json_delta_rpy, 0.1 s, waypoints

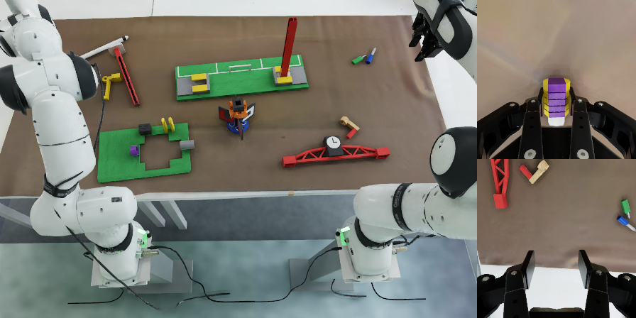R 443 -509 318, 0 0 -100, 100 7 0, 53. L 666 710 18, -2 3 -100, 83 56 0, 34. Camera -249 16 1089, 42 0 -91, -2 -100 -1

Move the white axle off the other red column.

{"right": {"position": {"x": 0.1, "y": 0.2, "z": 0.2}, "rotation": {"roll": 0.0, "pitch": 0.2, "yaw": -0.3}, "grip": 0.61}, "left": {"position": {"x": 1.1, "y": -5.2, "z": -4.0}, "rotation": {"roll": -0.6, "pitch": -1.2, "yaw": 0.0}, "grip": 0.00}}
